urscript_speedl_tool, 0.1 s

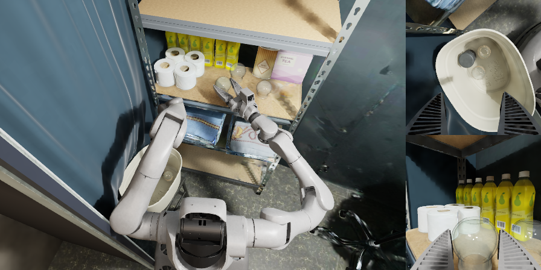R 104 826 860, -51 3 86, 86 0 51, 85. L -240 1145 680, -29 95 -6, 61 14 -78, 105. Camera 1538, 1 83 56, 100 -1 0

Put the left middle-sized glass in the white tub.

speedl(in_tool([-0.030, -0.003, -0.055, 0.00, 0.00, 0.00]), a=5) # right
rq_move(85) # right
speedl(in_tool([0.000, 0.000, 0.000, 0.00, 0.00, 0.00]), a=5) # left
rq_move(30) # left
